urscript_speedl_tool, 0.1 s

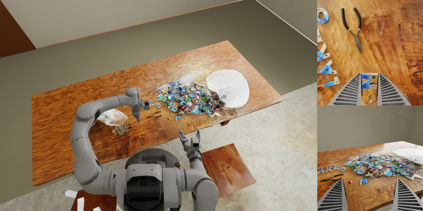R 198 1077 477, -2 37 93, 100 3 2, 119. L -157 1198 634, 0 100 0, 6 0 -100, 38. Camera 1252, 0 85 53, 100 0 0

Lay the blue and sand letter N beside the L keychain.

speedl(in_tool([0.000, 0.000, 0.000, 0.00, 0.00, 0.00]), a=5) # right
rq_move(2) # right
speedl(in_tool([-0.097, -0.120, -0.021, 0.05, 0.01, -0.13]), a=5) # left
rq_move(198) # left
